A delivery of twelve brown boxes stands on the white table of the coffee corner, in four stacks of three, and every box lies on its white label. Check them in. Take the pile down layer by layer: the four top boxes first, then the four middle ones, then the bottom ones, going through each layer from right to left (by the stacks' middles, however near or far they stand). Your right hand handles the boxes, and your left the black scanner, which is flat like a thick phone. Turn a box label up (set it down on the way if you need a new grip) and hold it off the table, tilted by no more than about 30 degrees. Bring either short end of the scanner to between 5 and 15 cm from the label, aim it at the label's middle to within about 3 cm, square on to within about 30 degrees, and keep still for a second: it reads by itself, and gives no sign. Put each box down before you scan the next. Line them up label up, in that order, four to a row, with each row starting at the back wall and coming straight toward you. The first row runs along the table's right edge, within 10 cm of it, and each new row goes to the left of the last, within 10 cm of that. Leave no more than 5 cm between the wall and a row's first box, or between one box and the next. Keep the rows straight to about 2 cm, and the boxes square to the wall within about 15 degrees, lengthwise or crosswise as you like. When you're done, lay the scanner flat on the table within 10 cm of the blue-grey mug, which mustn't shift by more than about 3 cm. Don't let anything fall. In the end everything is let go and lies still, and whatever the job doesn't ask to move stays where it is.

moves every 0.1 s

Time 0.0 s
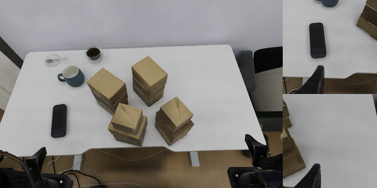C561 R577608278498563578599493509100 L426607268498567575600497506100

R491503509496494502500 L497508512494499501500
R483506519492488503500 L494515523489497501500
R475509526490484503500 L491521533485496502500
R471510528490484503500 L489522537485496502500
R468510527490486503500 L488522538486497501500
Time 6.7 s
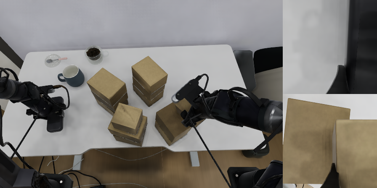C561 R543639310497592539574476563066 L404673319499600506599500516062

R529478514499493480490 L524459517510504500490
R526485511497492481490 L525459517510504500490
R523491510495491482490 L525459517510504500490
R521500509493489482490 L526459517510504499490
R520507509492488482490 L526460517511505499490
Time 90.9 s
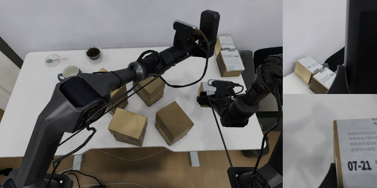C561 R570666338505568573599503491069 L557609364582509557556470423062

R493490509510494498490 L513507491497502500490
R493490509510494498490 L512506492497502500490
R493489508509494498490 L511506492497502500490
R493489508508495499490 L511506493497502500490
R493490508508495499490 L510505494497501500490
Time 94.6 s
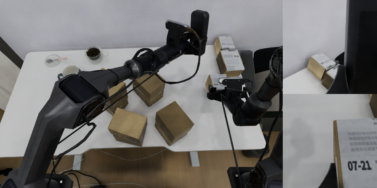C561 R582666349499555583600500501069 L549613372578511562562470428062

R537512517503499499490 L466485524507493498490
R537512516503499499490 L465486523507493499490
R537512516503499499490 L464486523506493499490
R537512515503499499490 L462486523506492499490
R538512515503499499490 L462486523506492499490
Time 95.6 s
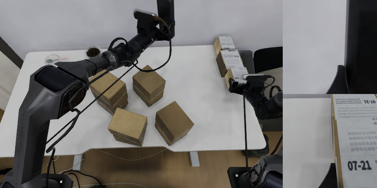C561 R610674363498545590600499502069 L521609389563504577576479439062

R512522506 L466487514506493500490
R505520504 L471488511506494500490
R503514502 L481489507504496500490
R503510502 L484490505504496500490
R502507502 L485490504504497499490
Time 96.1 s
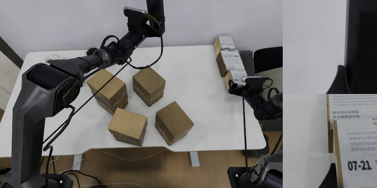C561 R612680364498545589600500502069 L512608392558502581580482443062

R502507502 L484490504504497500490
R502506502 L485490504503497499490
R502506502 L485490504503497500490
R502505502 L485490504503497499490
R502506502 L486490503503497499490
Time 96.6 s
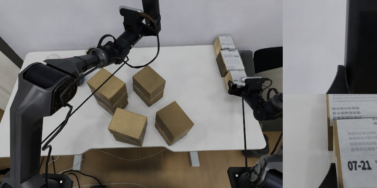C561 R612681364498546589600500502069 L508608394556502583582483445062

R502505502 L487491503503497499490
R502504502 L491491501503498500490
R502503502 L493491501503499500490
R502502502 L494491500503499499490
R501502502 L495491500503499499490
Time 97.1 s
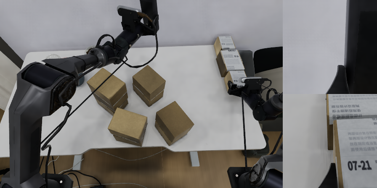C561 R612682364498545589600500502069 L507608394555501584583484446062

R501501501 L495491500
L495492500
L495493500
L497495500
L498498500
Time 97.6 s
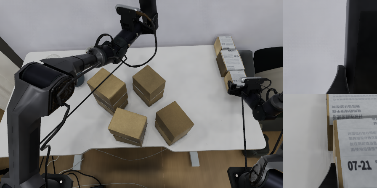C561 R612682364498545589600500502069 L506605394554499584583485446062

hold
hold
hold
R500501500499500500532
R500501500499500500532
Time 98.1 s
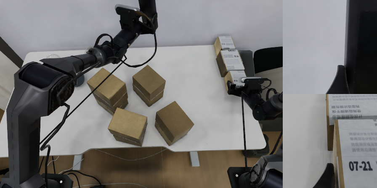C561 R612682365498545589600500502085 L505605394554499584583485446062

R500501500499500500524
R500501499499500500505
hold
hold
hold
R500488492 L488499504501497501490
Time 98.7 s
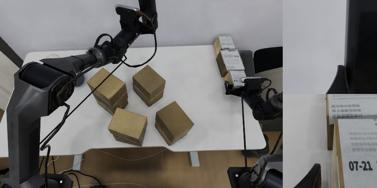C561 R612682365498545589600500502099 L505605394554499584583485446062

R500476484 L475498509502494502490
R497468480 L465496512503492502490
R492468477500499501500 L458495514504491502490
R478474483499495501500 L458494513504490502490
R467479488499493500500 L459495511504490502490
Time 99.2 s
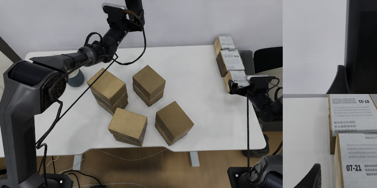C561 R610670358498546589600500502099 L491604398544497590589490456062

R458484490499491500500 L460495510504490502490
R453487491499490500500 L461495508504491503490
R454488491499491500500 L461496508504491503490
R456488491499492500500 L461496507504491503490
R458488491500493500500 L460496506503490503490
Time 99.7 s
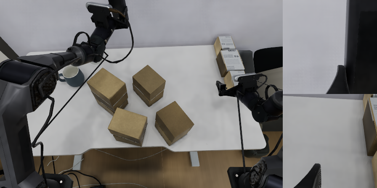C561 R592665355486548587599499516099 L475603401533494594594496467062

R458487491500493500500 L459496505503490503490
R458487490500493500500 L459496504503490503490
R459486490500492501500 L459496503503490503490
R459487490499492501500 L473497502502493502490
R459487491499493501500 L487498501501497501490
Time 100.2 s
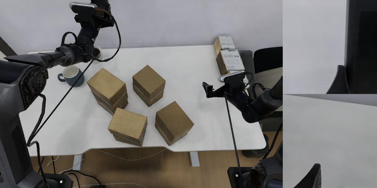C561 R574659352476548584596498528099 L459602403520492598598500479062

R459488490499493501500 L497499500
R459490488498493501500 L502500499
R460490487498493501500 L502500499
R460490487498494501500 L503500499
R460490487498494502500 L502500500
